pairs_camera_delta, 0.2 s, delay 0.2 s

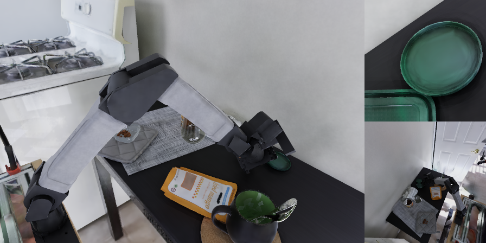R 210 134 713, 52 28 81, 29 83 -47, 13. Camera 510, 2 -84 -54

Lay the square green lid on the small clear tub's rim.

position x=-6 y=-60 z=-24 rotation rx=+3.0 ry=+0.5 rz=-3.3 grip=-13
